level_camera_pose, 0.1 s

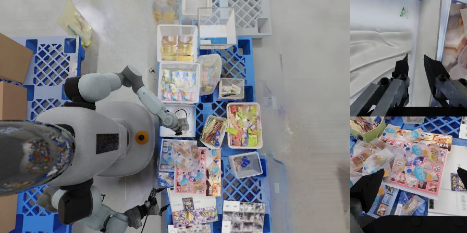R -44 926 -380, 78 60 21, 26 0 -97, 92. L 49 1132 -7, 26 93 -24, 4 -26 -96, 21. Camera 1207, 0 99 10, 100 0 0
R489732155578560521526500403092 L512783248526593476504474404021

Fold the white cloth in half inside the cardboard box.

L513789248524594477505475403020
